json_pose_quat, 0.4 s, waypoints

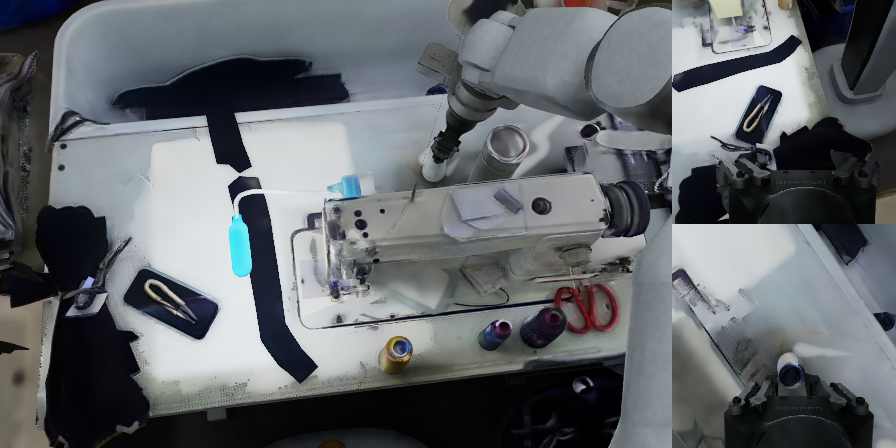R 570 -233 85, 6 8 -99, 82 -58 0, 31. L 330 373 216, -7 -41 -91, -98 18 0, 89. Camera 90 -1 1075, 35 -4 -94, -11 -99 0
{"right": {"position": [0.570, -0.233, 0.085], "rotation": [0.024, -0.887, -0.459, -0.046], "gripper": 0.031}, "left": {"position": [0.330, 0.373, 0.216], "rotation": [0.164, 0.624, -0.751, 0.140], "gripper": 0.089}}

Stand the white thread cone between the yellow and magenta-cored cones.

{"right": {"position": [0.569, -0.232, 0.106], "gripper": 0.010}, "left": {"position": [0.331, 0.373, 0.216]}}
